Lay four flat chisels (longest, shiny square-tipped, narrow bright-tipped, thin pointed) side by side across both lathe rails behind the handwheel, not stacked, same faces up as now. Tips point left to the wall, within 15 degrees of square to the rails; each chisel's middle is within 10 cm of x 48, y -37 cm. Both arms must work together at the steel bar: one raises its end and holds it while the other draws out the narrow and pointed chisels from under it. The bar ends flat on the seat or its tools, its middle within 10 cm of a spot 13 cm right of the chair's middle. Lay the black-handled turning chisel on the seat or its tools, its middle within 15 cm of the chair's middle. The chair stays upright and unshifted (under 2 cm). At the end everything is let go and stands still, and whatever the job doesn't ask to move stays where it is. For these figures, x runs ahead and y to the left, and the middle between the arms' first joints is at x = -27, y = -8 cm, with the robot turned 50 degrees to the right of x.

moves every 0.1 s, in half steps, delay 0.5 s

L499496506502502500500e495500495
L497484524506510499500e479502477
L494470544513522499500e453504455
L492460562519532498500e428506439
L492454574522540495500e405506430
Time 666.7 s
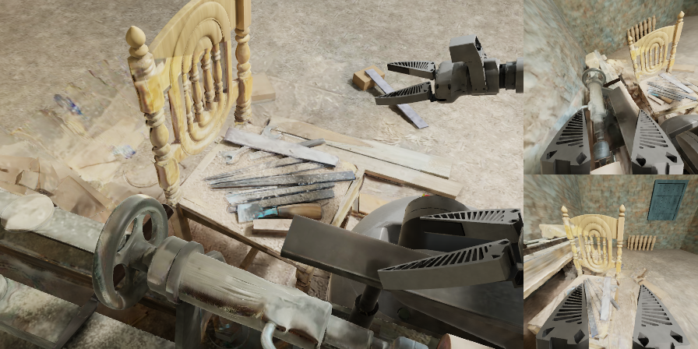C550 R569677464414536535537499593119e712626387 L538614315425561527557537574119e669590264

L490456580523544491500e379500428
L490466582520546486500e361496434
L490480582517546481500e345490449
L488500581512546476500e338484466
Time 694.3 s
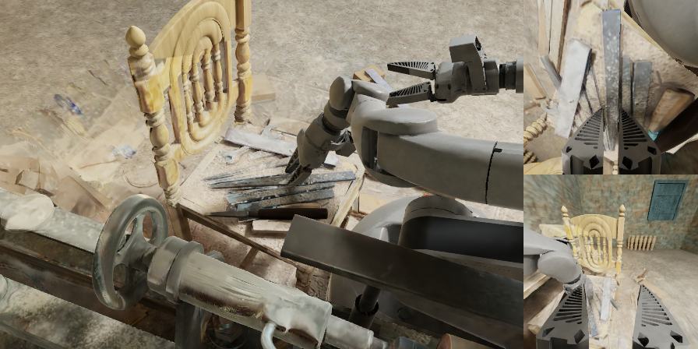C550 R569677464414536535537499593119e712626387 L517744447465593512507515401033e550614369

L501510496
L501510496
L503510495
L500500500
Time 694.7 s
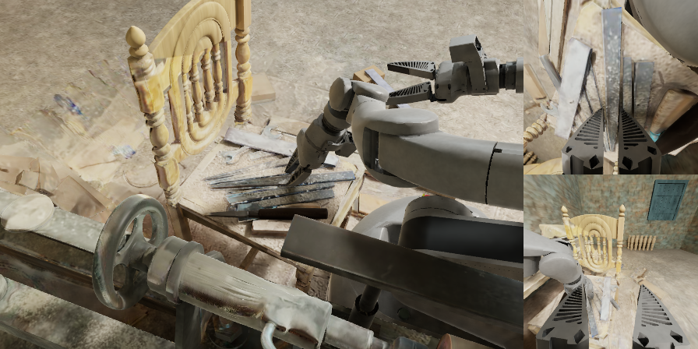C550 R569677464414536535537499593119e712626387 L517745447465593512507515401033e551615369

hold
L500500498
L500498498
hold
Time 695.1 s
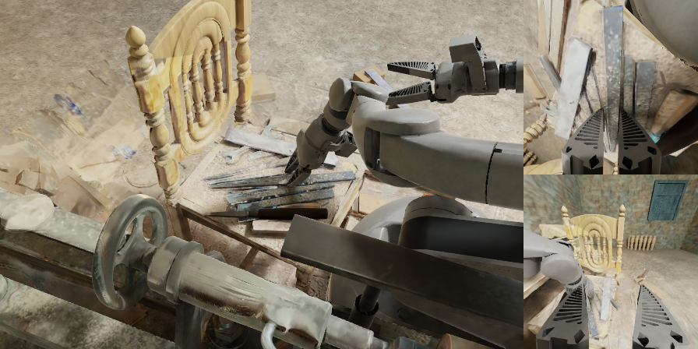C550 R569677464414536535537499593119e712626387 L517745448465593512507515401034e551615369

hold
hold
L500498498500500500466
L500500498500500500466
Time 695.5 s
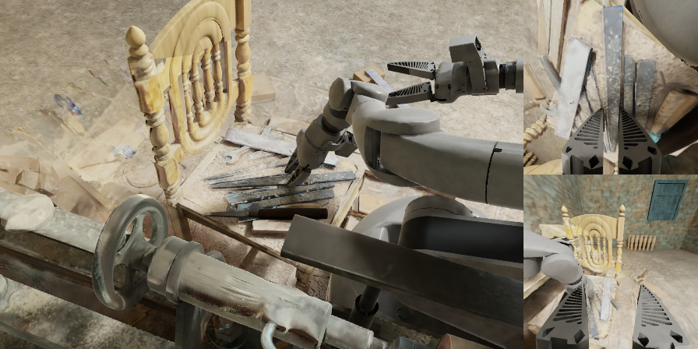C550 R569677464414536535537499593119e712626387 L517745448465593512507515401034e551615370

L498498500502500500473
L498498500502498502473
L498498500500498502473
L496466499
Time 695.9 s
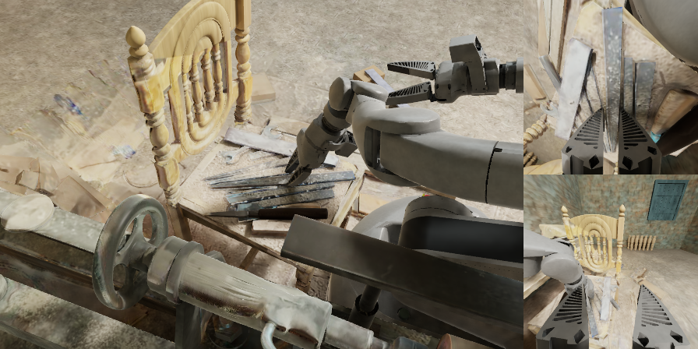C550 R569677464414536535537499593119e712626387 L517745447465593512506515401031e551615369

L497434495500498500490
L483404484500488500490
L473394467500480502490
L468390460499476504490
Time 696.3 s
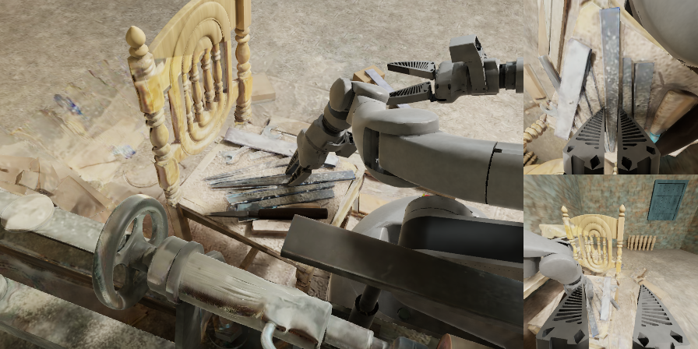C550 R569677464414536535537499593119e712626387 L517745447465593512507515401027e550614369

L468392458498476502490e479412485
L468392458498476502490e488404491
L459384462499476506490
L464386461499474504490
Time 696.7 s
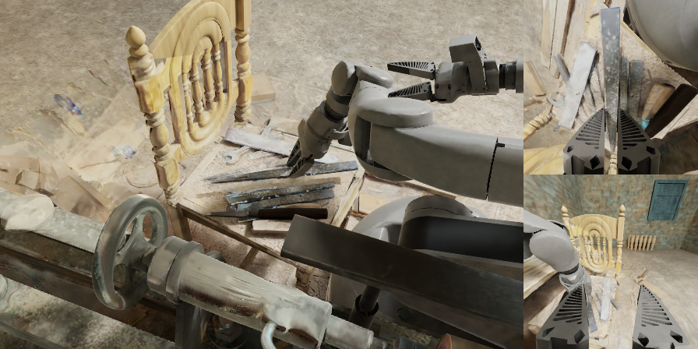C550 R569677464414536535537499593119e712626387 L518735445466593509510514401027e546608367

L468390458498474502490
L469392456497476503490e509406488
L469392456499476504490e517400489
L461384463499476506490
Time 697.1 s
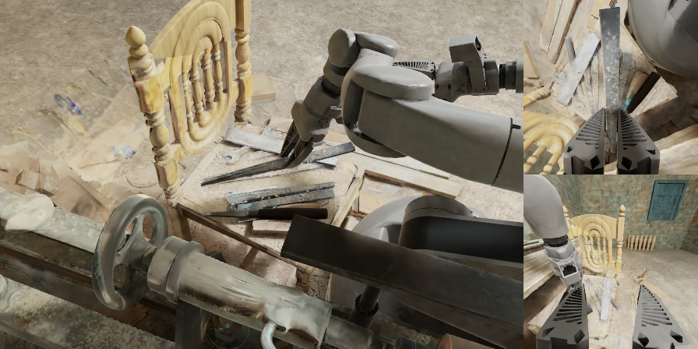C550 R569677464414536535537499593119e712626387 L513712435465594500528511405027e541591363

L464386461499474504490
L468390458497474503490
L465388457497476505490e550404497
L466384462499476506490
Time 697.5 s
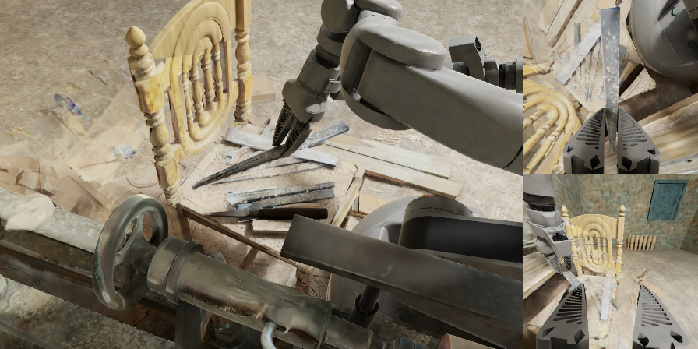C550 R569677464414536535537499593119e712626387 L509692425466594491545508411027e541575359

L467382466499478506490
L471392465499478504490
L472398469499480504490
L481436485499490504490
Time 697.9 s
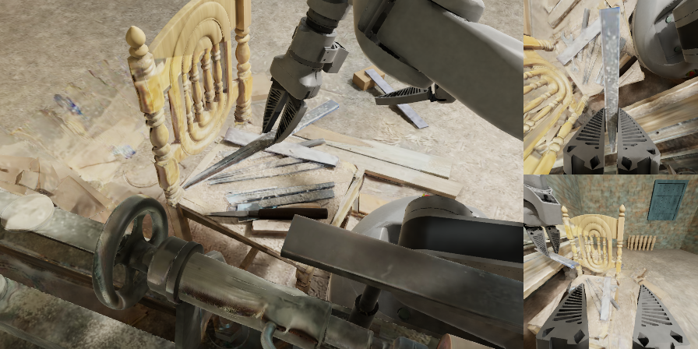C550 R569677464414536535537499593119e712626387 L504672416468593482560506420027e547559358

L489468504
L500494502
hold
hold
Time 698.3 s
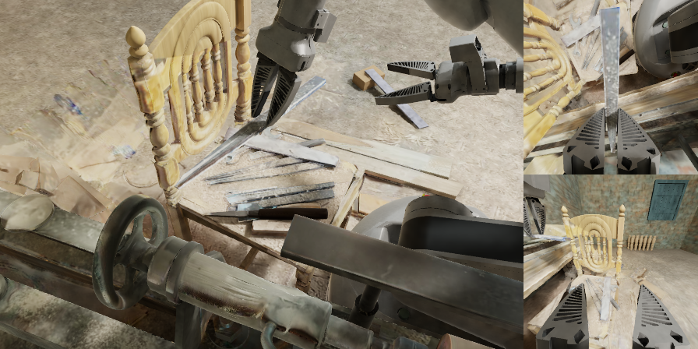C550 R569677464414536535537499593119e712626387 L499652407471593475573504432027e557545358

hold
hold
L476506497504498501490e491504496
L415522487512492503490e464522488
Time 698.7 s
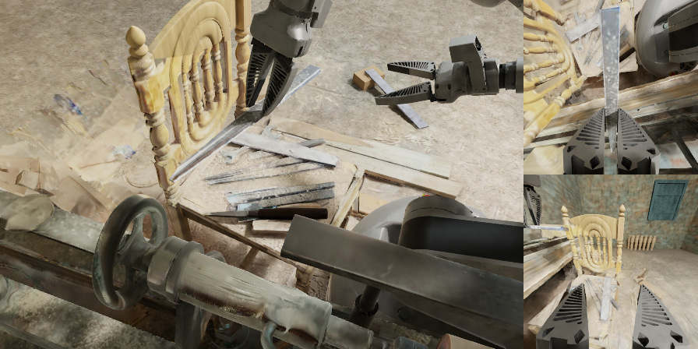C550 R569677464414536535537499593119e712626387 L497646407470592475574506433027e562541360

L336546465519484506490e433550479
L275572423522478511490e410576470
L250592370519474517490e402594460
L257600323514474520490e408604453
L293598298506478518490e425604450
L351582315501484515490e444590457
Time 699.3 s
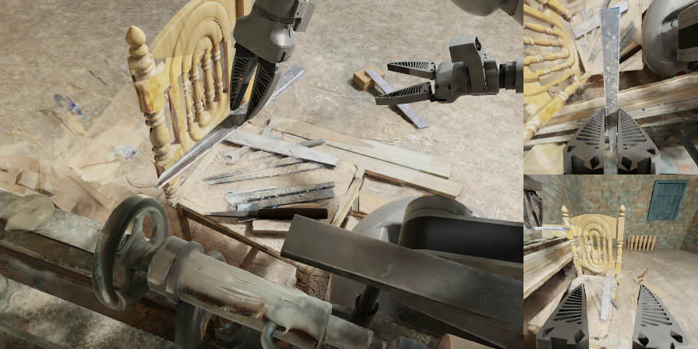C550 R569677464414536535537499593119e712626387 L485648405469593479577511437027e558545358

L415554376500490510490e468560470
L469526448e487526487
L494508492
hold
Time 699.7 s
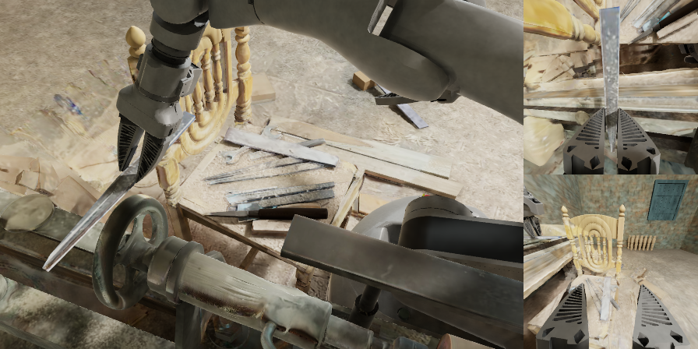C550 R569677464414536535537499593119e712626387 L436664377460590483583528452027e541561351

hold
hold
hold
hold
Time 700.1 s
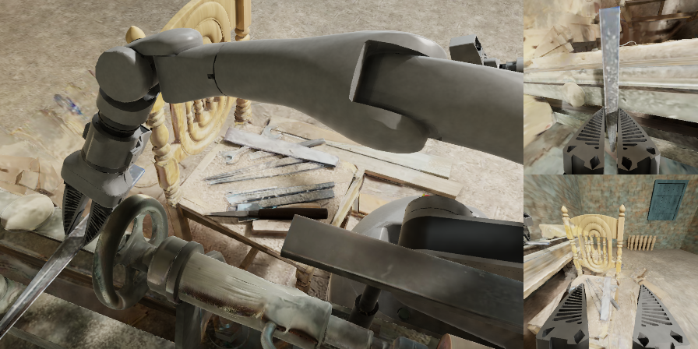C550 R569677464414536535537499593119e712626387 L420673356456588481584533457027e535571346

L500504500
L500506500
L500508500
L500508500
L500508500
L500508500
L500506500
L500506500
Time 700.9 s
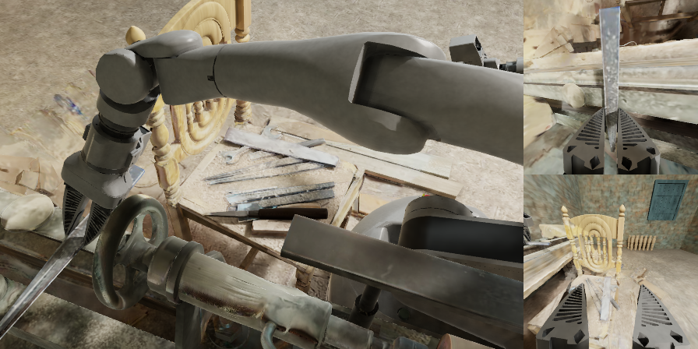C550 R569677464414536535537499593119e712626387 L420674356456588481584533457027e535572346

L500506500
L500500500
hold
hold
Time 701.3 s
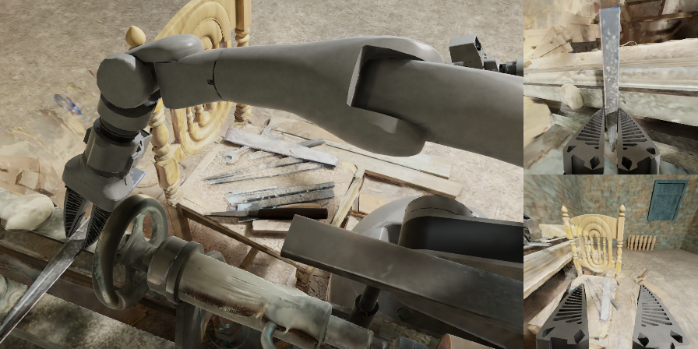C550 R569677464414536535537499593119e712626387 L420675356456588481584533457027e534573346

hold
L502500500500500500514
L500500500500500500508
L500500500500500500507
hold
L502504500
hold
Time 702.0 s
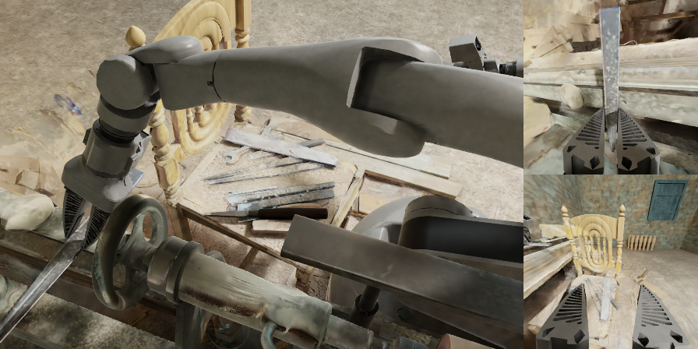C550 R569677464414536535537499593119e712626387 L419676356455587481584534457027e534573346

L515472499498502500500
L527438498
L542412514491510504500
L557406531487518505500
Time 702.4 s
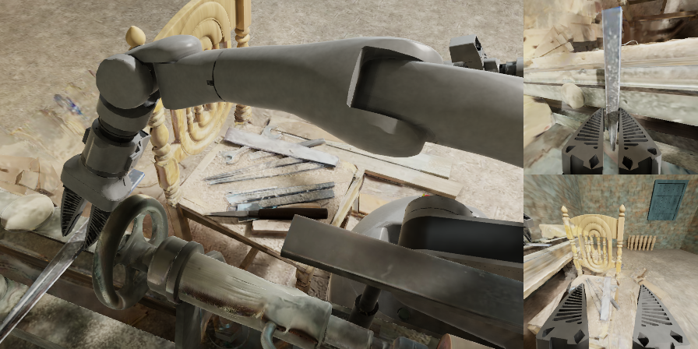C550 R569677464414536535537499593119e712626387 L419675356455587481584534457034e535572346

L564406543482524506493
L562404543482524508493
L557414539484520507500
L549422536487518505500
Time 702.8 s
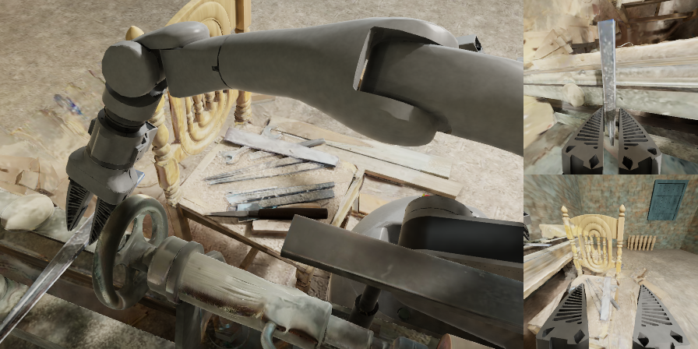C550 R569677464414536535537499593119e712626387 L424669356455587480583532454034e537564344

L528454521491510504500
L506480508
L498494500
L498496498
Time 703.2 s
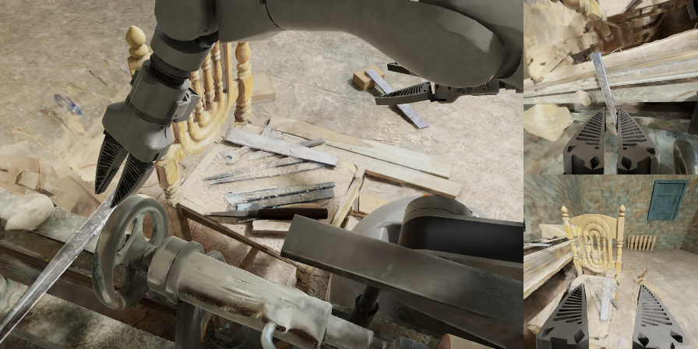C550 R569677464414536535537499593119e712626387 L436655363450584477575528440027e545548342

hold
hold
hold
hold
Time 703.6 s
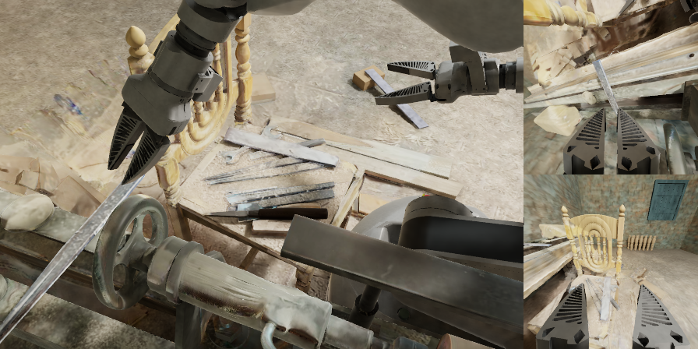C550 R569677464414536535537499593119e712626387 L442645367447581476569526433027e551540343

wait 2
L501510506498502500500e496504501
L505538522495508497500e487520511
L516580547491516494500e476542525
L531622573486524491500e467566538
L548658595484530490500e461590547
L572686608485534486500e462610551
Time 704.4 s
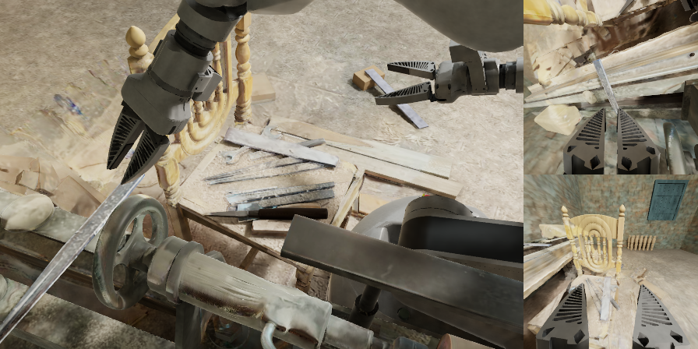C550 R569677464414536535537499593119e712626387 L442645367446581476569526433027e551541344

L600706619487536485500e468624552
L627714627492536482500e476636550
L656714629498534481500e488642546
L673700625502532480500e499642539
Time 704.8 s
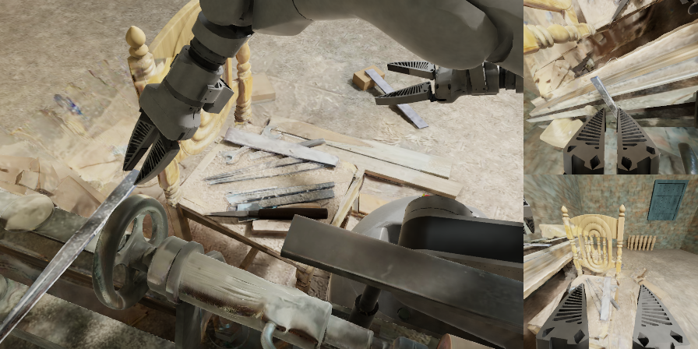C550 R569677464414536535537499593119e712626387 L445660379445580477560519422027e547550349

L685682617505528479500e511638533
L684656603509522479500e521628527
L675628586510518482500e524612520
L651598567509512486500e526592514
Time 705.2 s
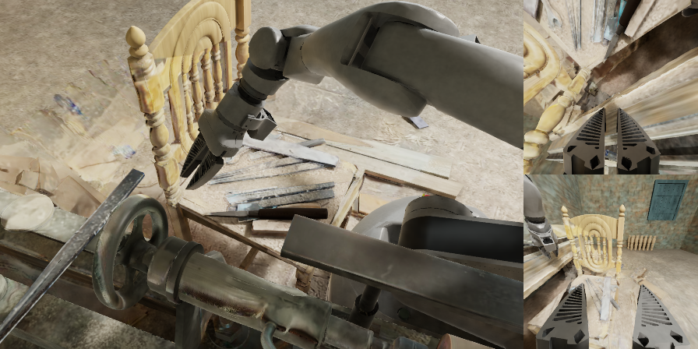C550 R569677464414536535537499593119e712626387 L463697405446583486538509408027e541574359

L617572547507508487500e524570512
L574544527504504491500e517542506
L535520510e507518504
L512506501
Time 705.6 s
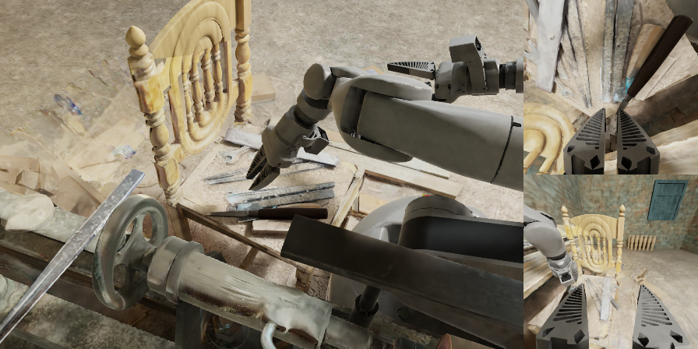C550 R569677464414536535537499593119e712626387 L496728430454589501521511403027e543598365

hold
L504502501
hold
hold
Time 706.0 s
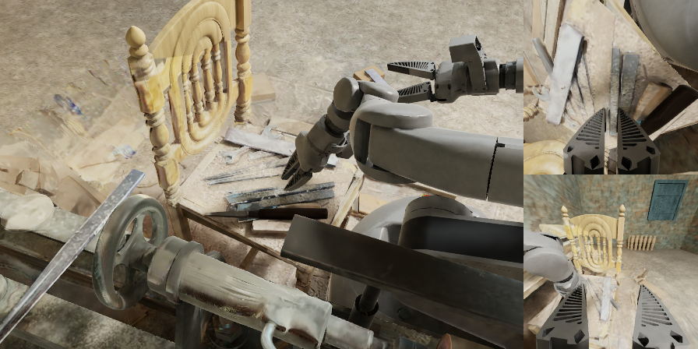C550 R569677464414536535537499593119e712626387 L515740438460592507517515402027e547610367

hold
L502504500
L502508500
L502508500
L502508500
L502508500
L502510500
L502508502
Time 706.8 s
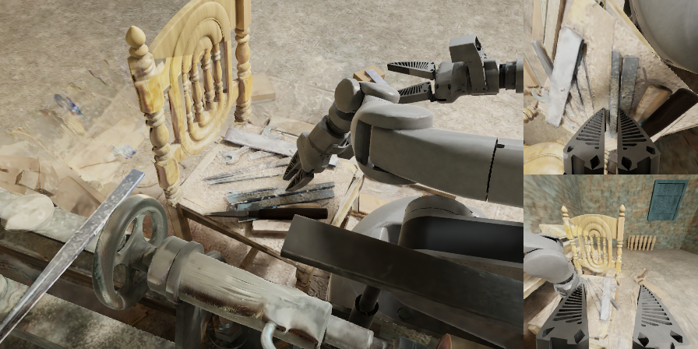C550 R569677464414536535537499593119e712626387 L516740438461592507517515403027e547611367

L502506502
L502506502
L502508502
L502508502
